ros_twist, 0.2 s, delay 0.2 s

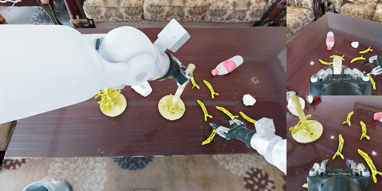R 497 -337 47, 58 27 -77, 43 -90 0, 50. L 588 -157 298, 36 -62 -70, -87 -50 -1, 21. Camera 302 0 707, 45 -1 -89, -1 -100 1

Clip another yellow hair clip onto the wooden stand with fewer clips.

right_twist: {linear: {x: 0.001, y: 0.007, z: -0.001}, angular: {x: 0.00, y: 0.00, z: 0.00}}
right_gripper: {position: 0.050}
left_twist: {linear: {x: 0.000, y: 0.000, z: 0.000}, angular: {x: 0.00, y: 0.00, z: 0.00}}
left_gripper: {position: 0.009}
